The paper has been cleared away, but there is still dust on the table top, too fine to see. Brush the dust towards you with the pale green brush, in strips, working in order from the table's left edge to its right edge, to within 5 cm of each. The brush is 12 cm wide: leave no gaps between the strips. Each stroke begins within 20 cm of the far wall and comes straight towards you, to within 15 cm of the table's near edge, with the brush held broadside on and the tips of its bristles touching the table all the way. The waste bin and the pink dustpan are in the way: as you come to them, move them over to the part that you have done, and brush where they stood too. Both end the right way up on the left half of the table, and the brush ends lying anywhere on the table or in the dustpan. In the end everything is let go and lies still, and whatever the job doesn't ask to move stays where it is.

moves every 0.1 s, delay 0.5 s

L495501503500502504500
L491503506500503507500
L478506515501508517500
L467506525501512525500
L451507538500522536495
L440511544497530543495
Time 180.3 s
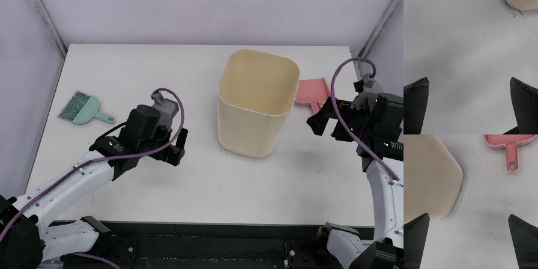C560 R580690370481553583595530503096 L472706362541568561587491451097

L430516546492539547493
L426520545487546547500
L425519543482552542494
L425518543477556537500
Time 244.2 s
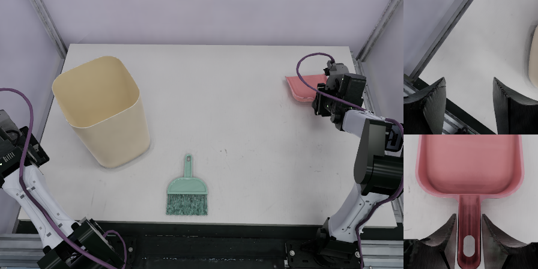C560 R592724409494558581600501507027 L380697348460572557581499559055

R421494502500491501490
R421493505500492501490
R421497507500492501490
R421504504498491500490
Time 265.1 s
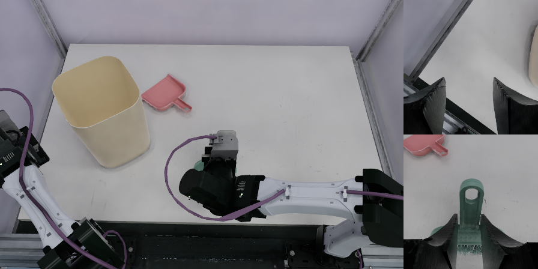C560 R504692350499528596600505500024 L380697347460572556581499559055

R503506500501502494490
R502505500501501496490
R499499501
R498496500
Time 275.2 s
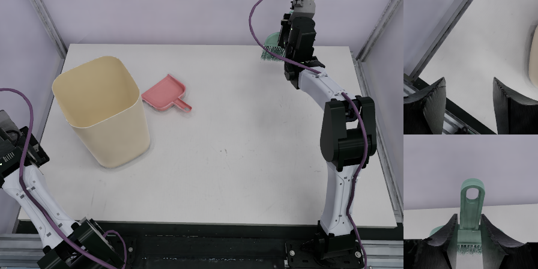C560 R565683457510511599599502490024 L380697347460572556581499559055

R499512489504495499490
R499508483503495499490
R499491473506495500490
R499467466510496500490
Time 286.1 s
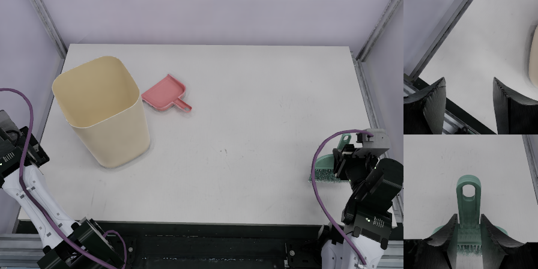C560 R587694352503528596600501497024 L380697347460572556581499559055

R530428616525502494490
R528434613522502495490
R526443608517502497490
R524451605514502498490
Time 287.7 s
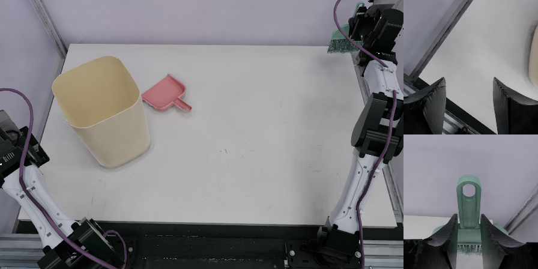C560 R619682461502510599600496498024 L380697347460572556581499559055

R494498472503501501490
R496477463506501500490
R496460451509501499490
R496462445508500499490
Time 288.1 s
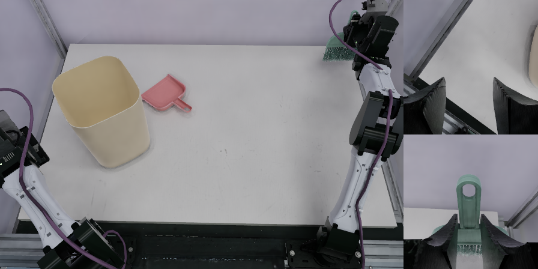C560 R618693461502515599600498498024 L380697347460572556581499559055

R499468437508500498490
R501473433508500498490
R499480429506499498490
R498485429505498498490
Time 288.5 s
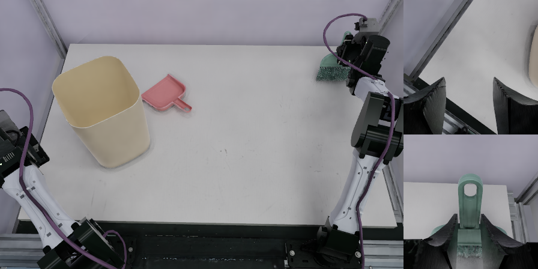C560 R616705451502522597600500498024 L380697347460572556581499559055

R496491428503498499490
R495498427501498500490
R494505425499497501490
R492512424496497503490
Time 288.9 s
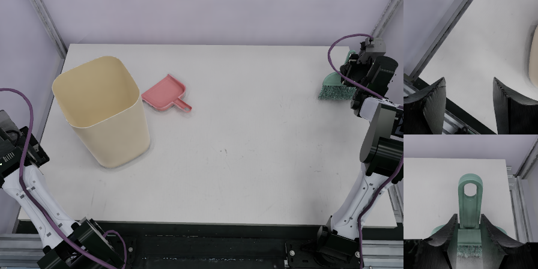C560 R615706429502524597600502497024 L380697347460572556581499559055

R491515422494497504490
R488519419492496506490
R484522419490496508490
R481524420489495509490
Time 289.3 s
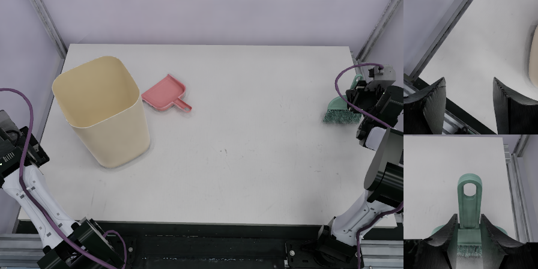C560 R614706405502524597600502498024 L380697347460572556581499559055

R479525426489495511490
R478524430489495511490
R480523439490496512490
R481522445491497512490
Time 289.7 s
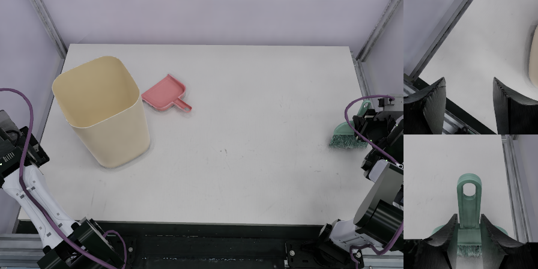C560 R613706381502523597600502497024 L380697347460572556581499559055

R483512461494497510490
R485501474497497508490
R490476487500496504490
R497452495502496499490
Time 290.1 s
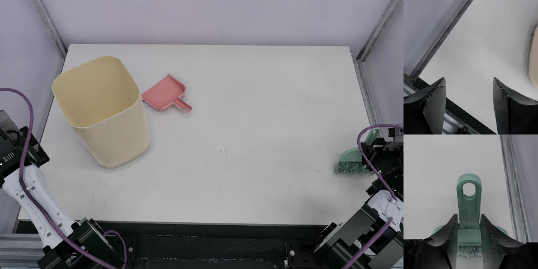C560 R613706359504526597600502495024 L380697347460572556581499559055

R500453499503497498490
R498466501503497498490
R491491500500497503490
R491502499498497506490
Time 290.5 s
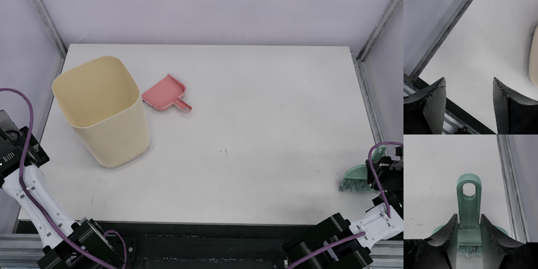C560 R613706347506528596600503493024 L380697347460572556581499559055

R493501499499498505490
R494499499499498504490
R495498500500498504490
R497496501
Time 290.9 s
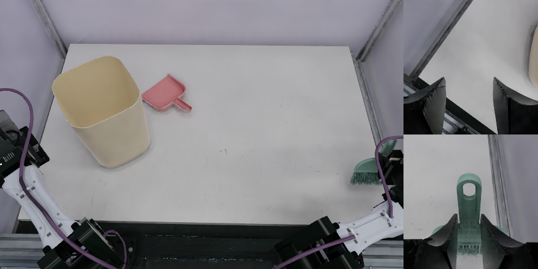C560 R615694347506524597600496494024 L380697347460572556581499559055

R499496501
R500497501
hold
hold
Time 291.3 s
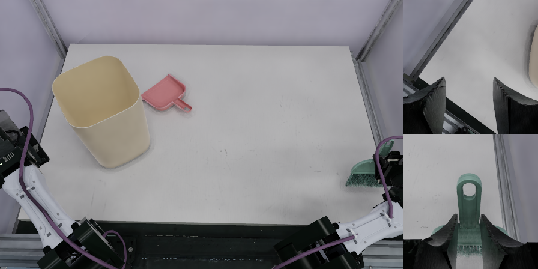C560 R613695347504525597600500495024 L380697347460572556581499559055

hold
R500503502497501503490
R500506504494502505490
R500516508485504512490
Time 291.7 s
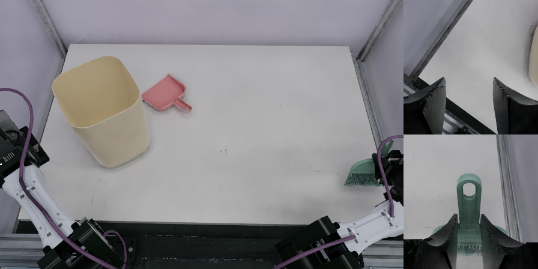C560 R613694347503525597600502497024 L380697347460572556581499559055

R498527511477506518490
R498540515464508522490
R498552515453511524490
R498558513444511519490
R499560508439511513490
R499557503437509502490
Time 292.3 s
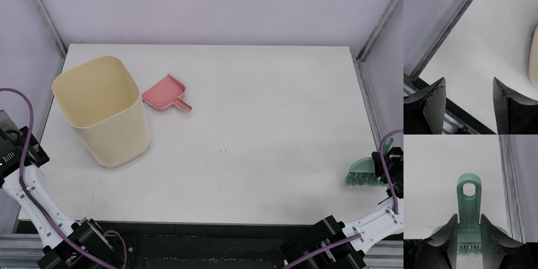C560 R612694349501530595600506497024 L380697347460572556581499559055

R500555499436506494490
R500548492441502488490
R501541486446500484490
R504536480460501485490
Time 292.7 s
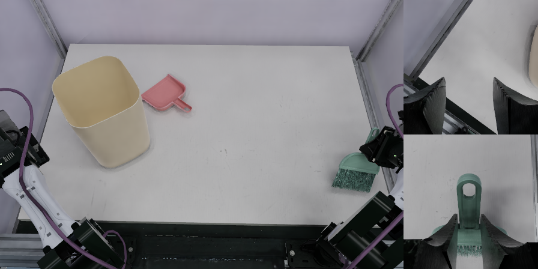C560 R611707358489565576596527490024 L380697347460572556581499559055

R505534479472501487490
R505529478483502491490
R505524481489502493490
R502521483492501495490
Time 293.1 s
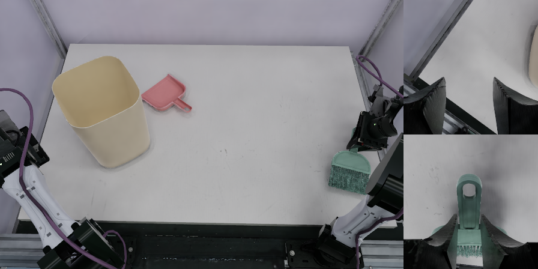C560 R609723366488595531596519479024 L380697347460572556581499559055

R500521485493501496490
R500517487494500496522
R500513487494500497522
R499510487494500497521
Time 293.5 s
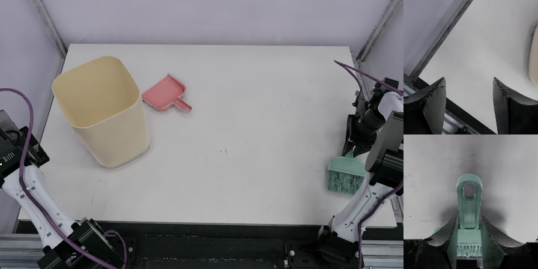C560 R610732365496600508597506477024 L380697347460572556581499559055

R499509487494500497500
R499509487494500497500
R499509487494500497500
R499508488495500497500
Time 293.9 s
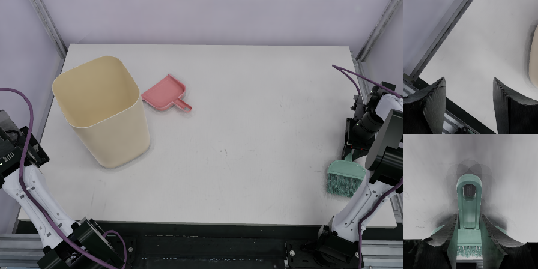C560 R610735364497600506597505476033 L380697347460572556581499559055

R499505492496500498500
R500502496
hold
hold
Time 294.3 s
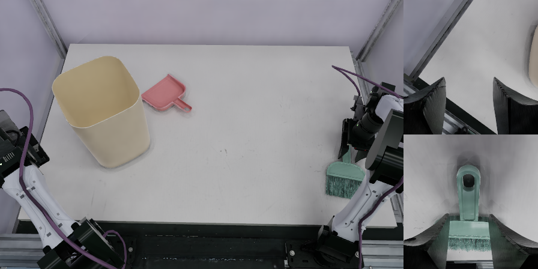C560 R610736364497600505597504476045 L380697347460572556581499559055

R500493502
R500488503
R500474505
R501462508
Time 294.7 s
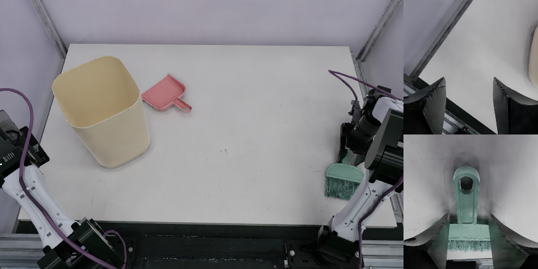C560 R610738361500600501597501476045 L380697347460572556581499559055

R501443507509500498510
R500429502517500497510
R498422496524500495519
R498419496530500494512
R497441494524499496512
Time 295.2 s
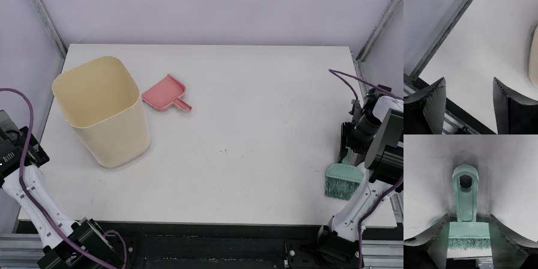C560 R610736362500600501597500475045 L380697347460572556581499559055

R498462495517499499505
R500483499509499501500
R501493500505498502500
R501494501505498501500
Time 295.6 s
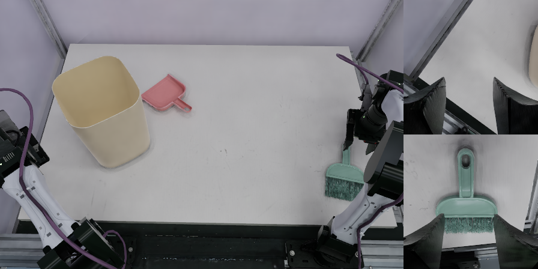C560 R611718364506599516597498475061 L380697347460572556581499559055

R502494502505498501500
R502494501505498500500
R503492502505498500500
R503492503505499500500
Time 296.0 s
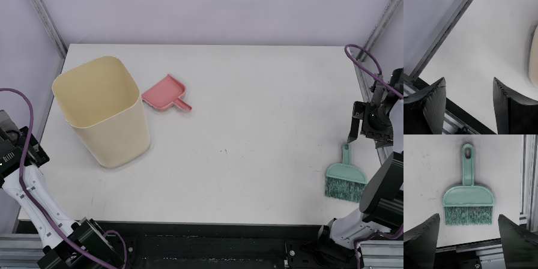C560 R610707362509595530597499475070 L380697347460572556581499559055

R502492504504499499500
R501495504503499499500
R500497503
R500498502
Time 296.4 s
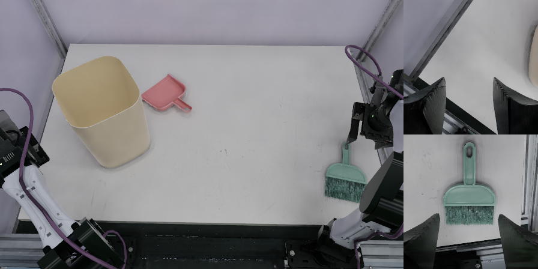C560 R609707362508595530597500475070 L380697347460572556581499559055

hold
hold
hold
hold
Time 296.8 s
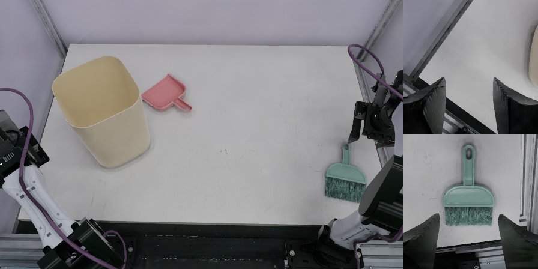C560 R610705362508594533597500476070 L380697347460572556581499559055

hold
hold
hold
hold
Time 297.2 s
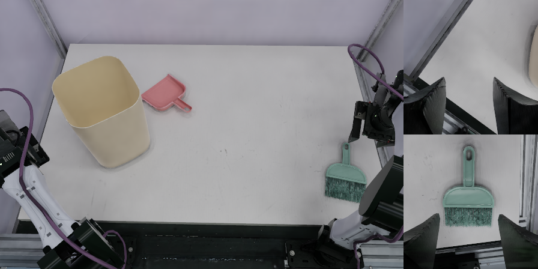C560 R610705362508594534597500476070 L380697347460572556581499559055

hold
hold
hold
hold
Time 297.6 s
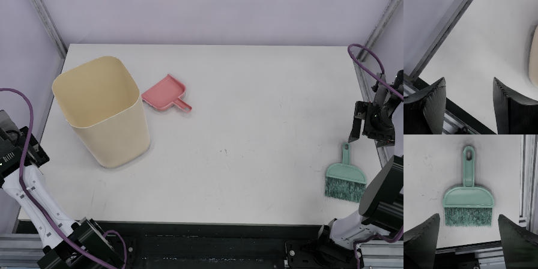C560 R610705362508594534597500476070 L380697347460572556581499559055

hold
hold
hold
hold
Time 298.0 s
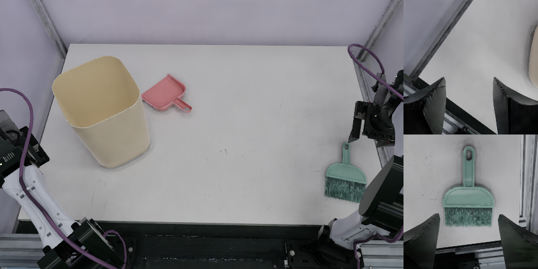C560 R610705362508594534597500476070 L380697347460572556581499559055

done
